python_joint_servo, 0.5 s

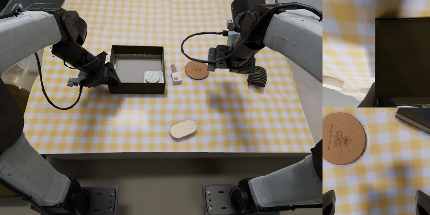R joints 4 99 77 -51 3 10, 382 -211 109, 30 -3 -95, -11 -99 0, 85. L joints 0 111 82 -64 32 -92, 347 138 84, -4 -53 -84, 100 2 -6, 2. Camera 48 0 551, 41 -1 -91, -2 -100 0
right.servo_j([0.074, 1.722, 1.339, -0.882, 0.054, 0.171])
right.gripper.move(0.085)
left.servo_j([-0.009, 1.931, 1.440, -1.124, 0.563, -1.602])
left.gripper.move(0.002)

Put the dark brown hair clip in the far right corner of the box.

right.servo_j([-0.112, 1.680, 1.221, -0.701, 0.008, 0.015])
right.gripper.move(0.086)
left.gripper.move(0.000)
